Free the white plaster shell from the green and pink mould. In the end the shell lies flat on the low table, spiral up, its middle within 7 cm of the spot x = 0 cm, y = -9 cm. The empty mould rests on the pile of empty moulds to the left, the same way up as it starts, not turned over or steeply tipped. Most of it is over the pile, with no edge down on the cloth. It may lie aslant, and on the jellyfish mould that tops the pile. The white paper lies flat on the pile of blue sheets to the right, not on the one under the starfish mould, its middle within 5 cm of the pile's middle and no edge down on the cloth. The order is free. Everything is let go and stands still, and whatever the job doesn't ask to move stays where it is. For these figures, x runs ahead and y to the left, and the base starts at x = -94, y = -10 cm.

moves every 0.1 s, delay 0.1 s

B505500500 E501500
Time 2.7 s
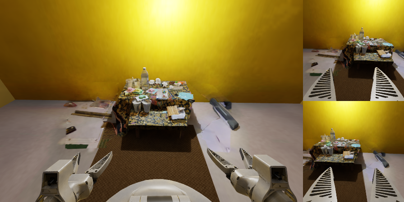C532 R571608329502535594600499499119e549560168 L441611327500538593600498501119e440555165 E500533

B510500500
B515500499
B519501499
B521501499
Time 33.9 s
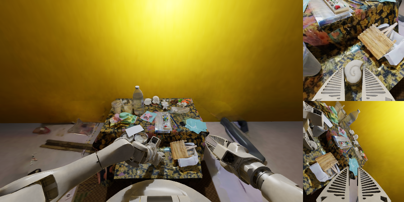C533 R570623348487544589548424544024e599584189 L514687368531582548584501445052e419589287 E500533

R499502508500495491500 L502513498
R499502505500496494500 L502508499
R499502504500497495500 L502507499
R500501505500497495500 L502507499
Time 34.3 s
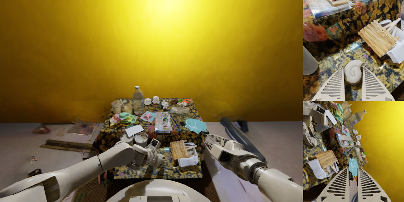C533 R569624350486545588538420547024e605584193 L514692368531582548584500446052e420590287 E500533

R500501505500497495500 L501507498
R501501505500498495500 L502507498
R501501505500498495500 L502507498
R500501504500497495500 L502506499
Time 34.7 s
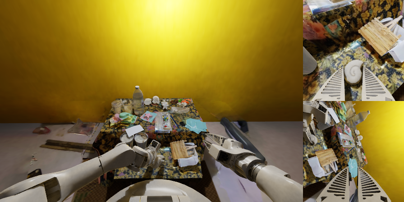C533 R569624352486546588531418548024e607584196 L514694368531582548584500446052e421590287 E500533

R500501503500498496500 L502504499
R501500502e499503502 L502502499e503504497
Re497503500 L502501499e503504497
L501502497
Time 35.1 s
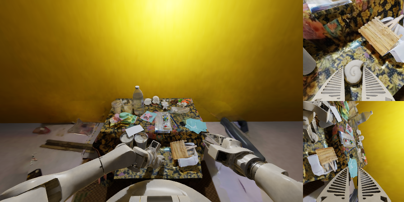C533 R569624352486547587526417549024e609584198 L514695368531582548584500446052e421591286 E500533

L501502497
hold
hold
L500501499500500500520
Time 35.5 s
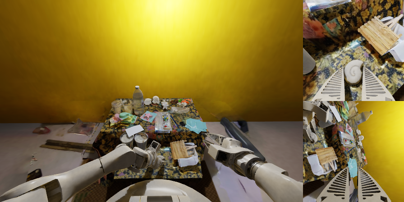C533 R569624353486547587526417549024e609584198 L514695368531582548584500446052e421591286 E500533

L500501499499500500520
L500500500499500500514
hold
hold
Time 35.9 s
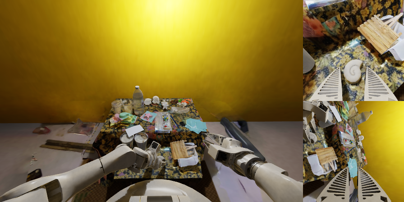C533 R569624353486547587526417549024e609585198 L514696367531582548584500445071e421591286 E500533

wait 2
R491503505 L500485500
R483506510 L500470500
R485503513 L499468501
R486501515 L496468500
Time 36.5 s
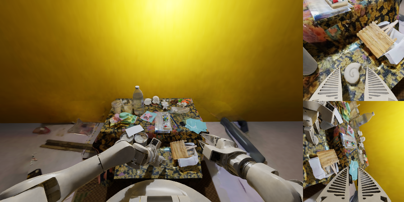C533 R564627354485548587526417550024e608588202 L515688367532582547584499446071e420590286 E500533

R483503516 L494466499
R487502515 L494471499
R487501516 L494471498e494500495
R483504515 L493467498e494499495
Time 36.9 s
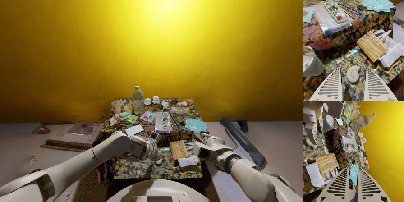C533 R556630358485548587526417550024e607594210 L513675367531582547584499446071e417588286 E500533

R487501515 L496474495
R487500516 L494474496
R483503515 L489470498
R486502514 L489474499
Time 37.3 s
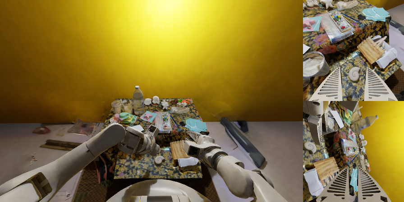C533 R549632363485548587526417550024e604599217 L511663366532582547584499446071e414587285 E500533

R483502517501499499500 L484478501502500501500
R476506519500497498500 L478478502e477478500
R476504520500497498500 L476481502501499500500e475475501
R476502521501496497500 L471483508503497500500
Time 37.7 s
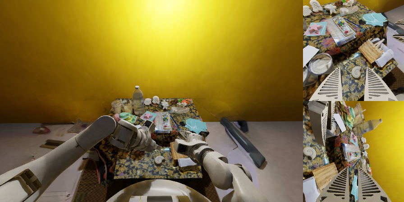C533 R540635368483548586522417551024e599604226 L506654365532582547584499445071e408583284 E500533

R474504522501495496500 L470487508503498500500
R471505523501494496500 L471492503502498500500
R482501516501496498500 L479496502
R481501516501496498500 L479498501e483482492
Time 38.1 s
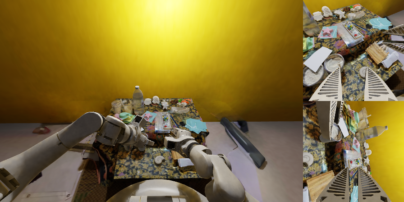C533 R529638375480549585515416552024e594608236 L495648368531580551585500447071e400575281 E500533

R474505517500495496500 L475496503501499499500e479478488
R469505521500494496500 L468493506503498499500
R481500516501497498500 L477497504
R481501515501496498500 L478500501
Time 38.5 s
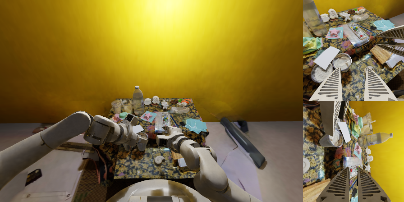C533 R519641381476550583507416553024e590609244 L486646370532578553586500449071e393569276 E500533

R474506517500495496500 L475496503501499500500
R469506520500494496500 L469495505502498500500
R480501515500496498500 L479499502
R480502515500496498500 L478499502501498500500
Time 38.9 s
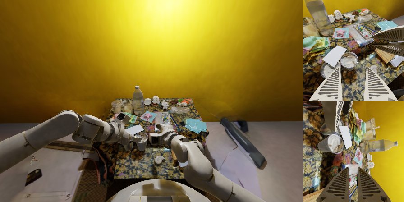C533 R510643387473552581499415553024e584610252 L477644371532577555586500450071e389563271 E500533

R473507517500495497500 L474496503502498499500
R468507520500494496500 L469496503
R479502514500496498500 L478500500
R479501514500496498500 L477499503501498500500e495495486
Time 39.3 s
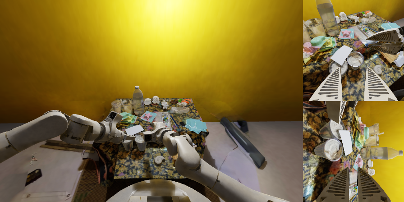C533 R500646393470553579492416553024e579610260 L468642372532576557587500451071e385556266 E500533

R473506516500494497500 L474497504502498499500e495494482
R468507519499493496500 L471503499501498499500
R479503514500496498500 L480505497
R478503513500496498500 L478502500e498498487
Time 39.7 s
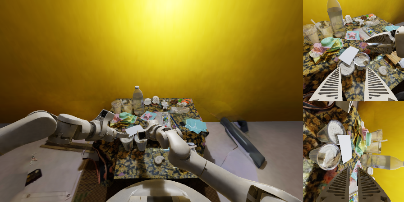C533 R491649399467555577484417553024e573608268 L459640375532574559588500453071e383552260 E500533

R472508515499494497500 L474497503501499500500e497500484
R469506518500494497500 L472504498
R478502514500496498500 L481508495499499500500
R483506509 L483503499e499508487
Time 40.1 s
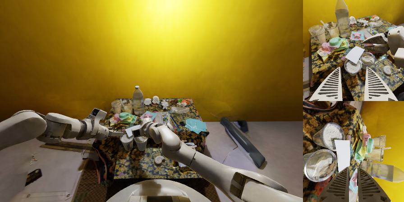C533 R481652405464557574476418551024e566606275 L450638376531573561589500454071e382551256 E500533

R486510507 L484500500501499500500e500516486
R486511505 L487505497
R488509504500499501500 L490507495
R490507503 L490503499e501511492
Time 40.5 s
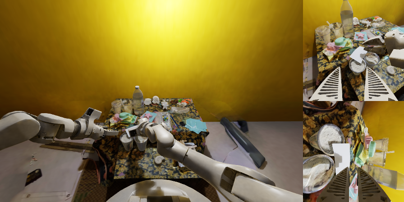C533 R477655408464557574475418551024e561604278 L445637377531572562589501455071e382553252 E500533

R492506502 L492501500500499500500e502515492
R493505502 L495502499
R494504501 L495501499
R495504501 L494501500
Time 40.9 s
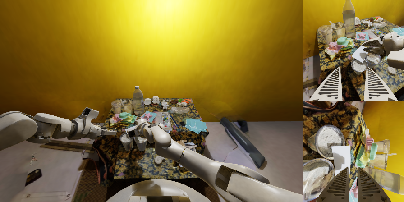C533 R474658409464557574474418551024e558603279 L442636377531572562590500456071e382556250 E500533

R495504501 L494502500e501508495
R495504502 L494501500501500500500e501510494
R495502501 L497501499
R497500500 L499503498
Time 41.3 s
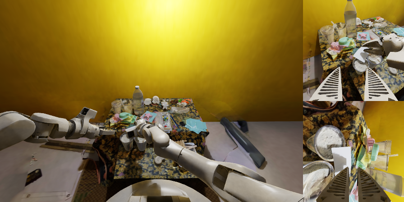C533 R473659410464557574474418551024e556603279 L440636377531571563590501456071e382558249 E500533

R498500499
hold
hold
R498504499499499500500
R497508499
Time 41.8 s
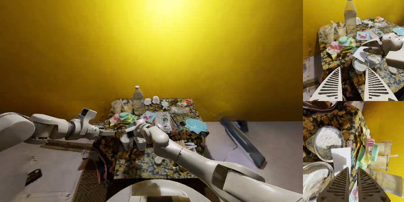C533 R472659410463557573474418551024e556603279 L440636377531571563590500456071e382558248 E500533

R497510500
R496510500
R497509500
R498508500
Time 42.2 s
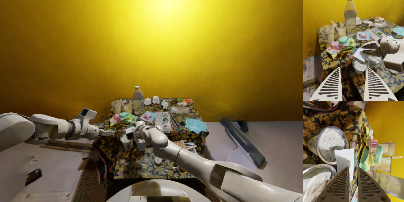C533 R471663410463558573474418551024e554602279 L440636377531571563590500456071e382558248 E500533

R501507499
R504508498
R513507498
R521507498
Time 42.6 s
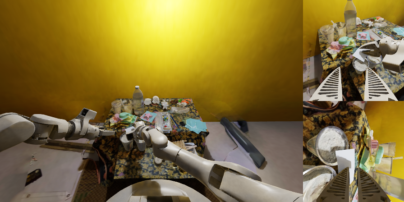C533 R471664410462556573474417550023e554602279 L440636377531571563590500456071e382558248 E500533

R527507498
R528507498
R522507498
R515507498
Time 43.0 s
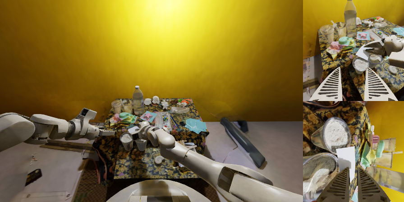C533 R478664410462556573474417550023e560604278 L440636377531571563590500456071e382558248 E500533

R509498498
R506490498
R505490489499504500500
R504494482500506500500
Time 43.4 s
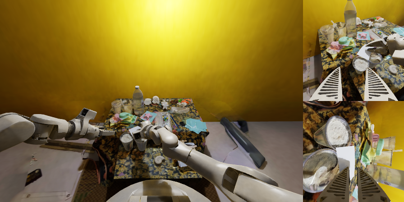C533 R481662409463557573474418551023e563604277 L440636377531571563590500456071e382558248 E500533

R502499479500506500500
R501501486499504500500
R501500489499503500500
R501499490500503500500
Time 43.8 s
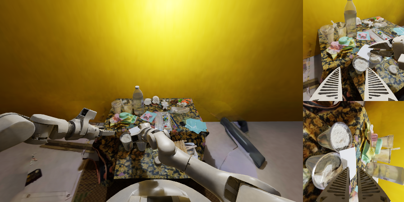C533 R481660403468558575477418553023e562607272 L440636377531571563590500456071e382558248 E500533

R500500489500503500500
R501500490500503500500
R501500492
R501501493500502500500
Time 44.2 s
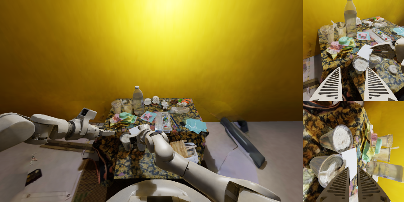C533 R481660400470558576479418554023e562608270 L440636377531571563590500456071e382558248 E500533

R501500493500503500500
R500500493
R500500493
R501500496
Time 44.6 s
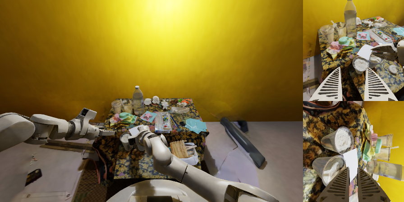C533 R481659397472557577481418554023e561608268 L440636377531571563590500456071e382558248 E500533

R502501498
R503501499
R503501499
R503501500
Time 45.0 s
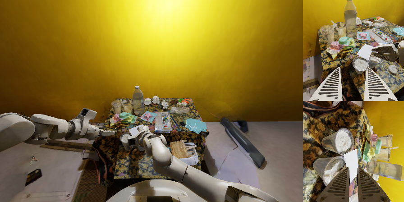C533 R481659396472557577481418554023e561609267 L440636377531571563590500456071e382558248 E500533

hold
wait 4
R500506501500501500500
R501511502
R500514502
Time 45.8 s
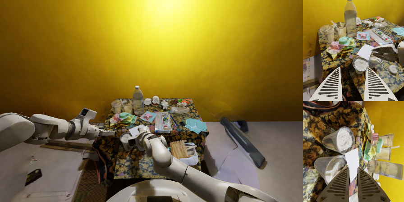C533 R482661397473557577481418554023e561609267 L440636377531571563590500456071e382558248 E500533

R499514502500501500500
R498513503
R497511504
R496506507
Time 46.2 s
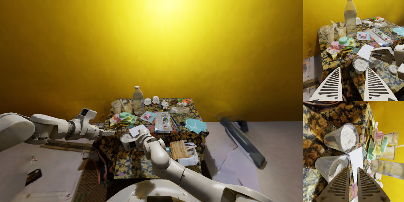C533 R482666398474557578481418554023e558609267 L440636377531571563590500456071e382558248 E500533

R495501508
R495498509
R496498506
R496498506
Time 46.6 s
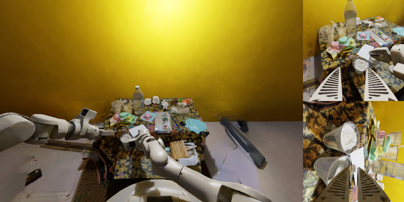C533 R481668400474558578481418554023e556608268 L440636377531571563590500456071e382558248 E500533

R496498506
R496497507
R496497507
R496497506
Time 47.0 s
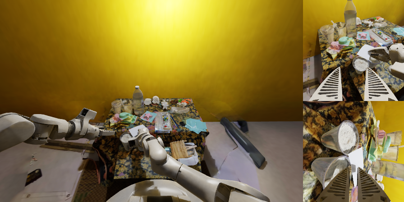C533 R481668402474558578481418554023e555607269 L440636377531571563590500456071e382558248 E500533

R497498504500500501495
R497498502500500501495
R497498501500500501490
R498498502500500500492
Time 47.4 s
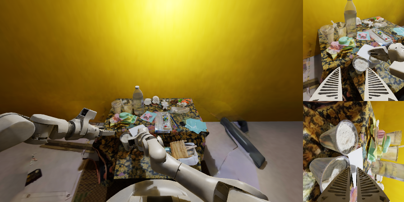C533 R481668402474558578481418554016e554607270 L440636377531571563590500456071e382558248 E500533

R498498502500500500493
R499499501500500500495
R499500499500500500495
R500501499500500500495
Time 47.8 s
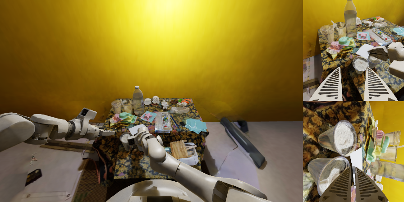C533 R480667403474557578481418554009e554607270 L440636377531571563590500456071e382558248 E500533

R500501499499500500495
R500501499499500500505
hold
hold
hold
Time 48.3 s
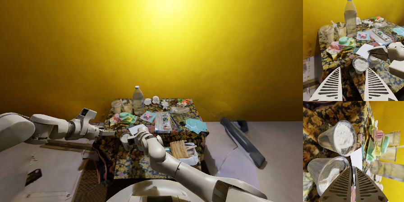C533 R480667403474557578481418554008e554607270 L440636377531571563590500456071e382558248 E500533

R500495499
R501489498
R502484499
R503482501
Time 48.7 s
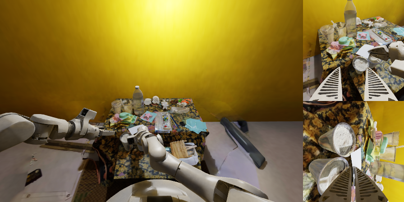C533 R480665402474558577481419555007e555607271 L440636377531571563590500456071e382558248 E500533

R505465501502500500505
R507449501
R518445504502501500505
R528449506503501500505
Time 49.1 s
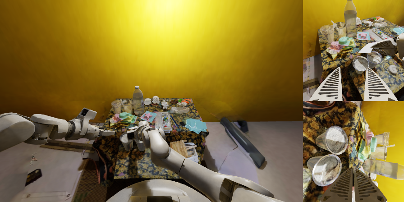C533 R481652401474559576481419556001e560607272 L440636377531571563590500456071e382558248 E500533

R537468508503502500500
R540487508503502499500
R540498505502502499500
R539501503502502500500
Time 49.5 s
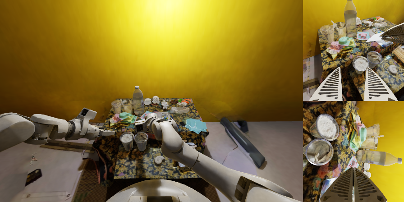C533 R495641403476557579483418554000e569607272 L440636377531571563590500456071e382558248 E500533

R538500504
R538502503502502500500
R538501503
R538502502502501500500
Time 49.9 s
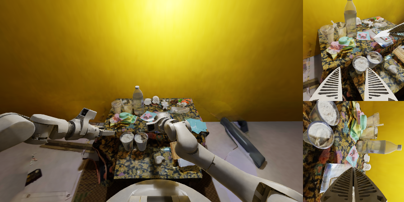C533 R510641405478555581485416553000e578607268 L440636377531571563590500456071e382558248 E500533

R538500503502502500500
R538502503
R537501503502501500500
R538501503502502499500
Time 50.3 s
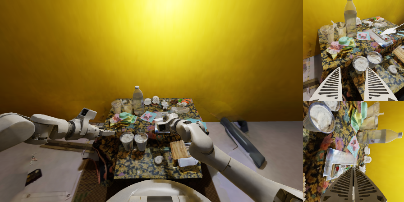C533 R525642406479553582487415552000e587607264 L440636377531571563590500456071e382558248 E500533

R537502502502502499500
R537500503
R537501502502501500500
R537501503502502500500
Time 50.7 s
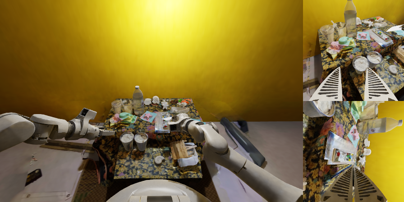C533 R540642408482552584488414550000e594605260 L440636377531571563590500456071e382558248 E500533

R537502502
R538502503501502499500
R539502503502502499500
R538502502
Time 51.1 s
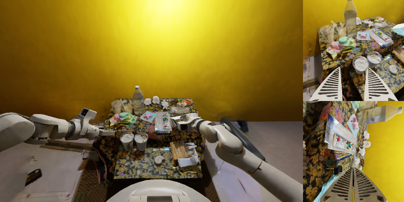C533 R555642409484550585490413549000e600603257 L440636377531571563590500456071e382558248 E500533

R538503502501501500500
R538504502502502500500
R537506502
R534507501501502499500
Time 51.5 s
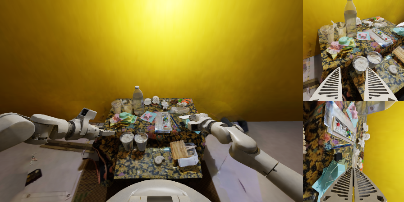C533 R569643410485548587492412547000e605600254 L440636377531571563590500456071e382558248 E500533

R523504501
R517506501
R515508501
R515509501
